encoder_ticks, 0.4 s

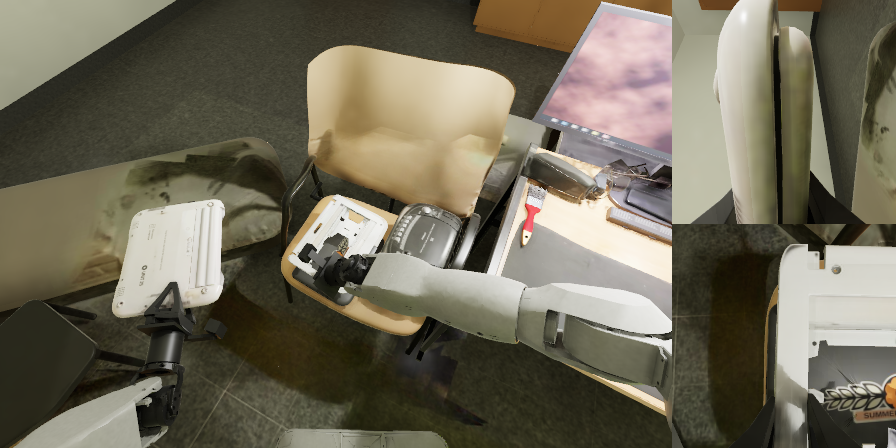R joints -45 -20 91 73 -52 -28 -5, 537 124 -152, 34 48 -81, 86 -50 6, 19. L joints -25 69 -33 -112 -14 36 -51, 410 398 50, 99 11 -2, -2 -1 -100, 29. Torso joints -375. Base. Camera 162 63 686, 54 2 -84, 2 -100 -1
1536,1820,3087,2875,1462,1728,1995,19,1767,2833,1670,779,1885,2454,1466,29,-375,0,0,2048

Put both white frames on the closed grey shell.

1579,1860,3069,2779,1515,1768,2032,0,1767,2833,1670,779,1885,2454,1466,0,-375,0,0,2048
